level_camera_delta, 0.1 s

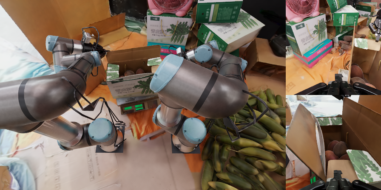R 103 754 591, -81 59 3, 4 0 100, 0. L -228 688 670, 72 59 36, 44 1 -90, 0. Camera 1128, -2 88 47, 100 2 0

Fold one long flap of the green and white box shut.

R500500500500500500501 L505512476499500500500
